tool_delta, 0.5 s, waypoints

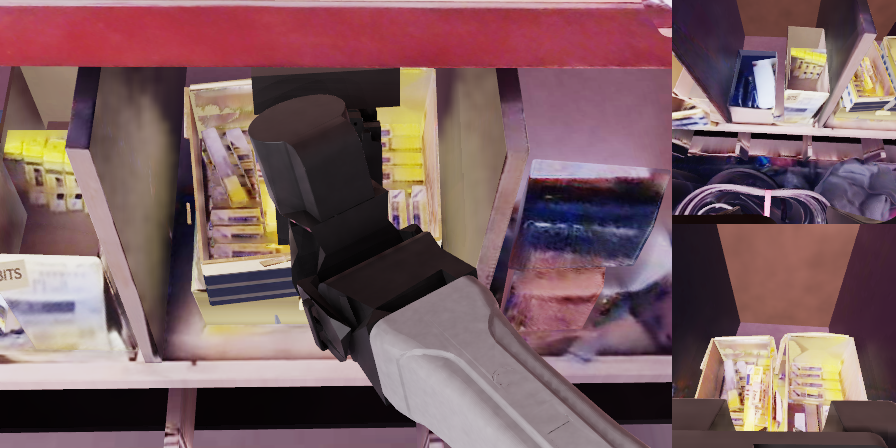R -4 631 433, -7 47 88, 100 -1 8, 22. L -258 516 163, -5 69 72, 100 0 7, 73. Camera 829, 1 84 54, 100 -1 0

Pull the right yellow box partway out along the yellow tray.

R504510558498498500501 L500500500
